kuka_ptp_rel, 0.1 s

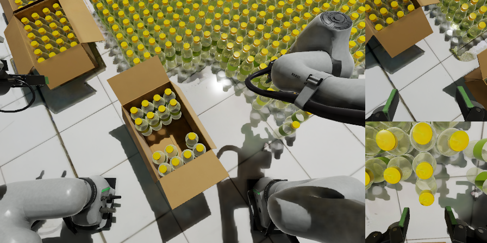R joints 15 -17 -14 -149 -4 132 66, 415 -377 212, 0 1 -100, -86 -50 -1, 59. L joints 5 -63 7 -161 2 127 10, 349 446 403, 48 1 -88, 1 -100 0, 91. Camera 59 -45 929, 28 4 -96, 1 -100 -4

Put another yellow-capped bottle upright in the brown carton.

R: PTP_REL {A1 -0.20, A2 0.05, A3 0.25, A4 0.07, A5 0.11, A6 -0.06, A7 -0.01}
R: GRIP(59.7)
